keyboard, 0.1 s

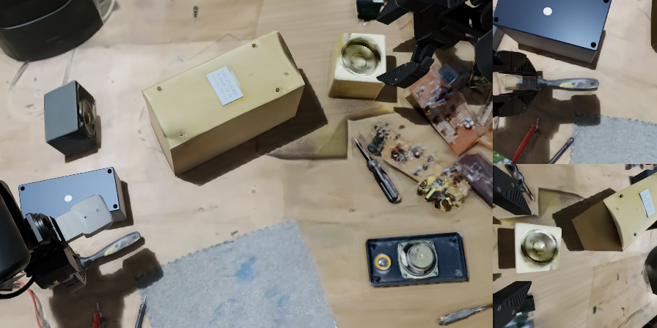R 230 954 484, -49 87 3, 6 0 100, 108. L -296 1019 115, -4 100 -1, 48 1 -88, 27. Camera 1054, 0 96 28, 100 0 0

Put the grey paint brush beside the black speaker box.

L> d1 f4 w1 x27
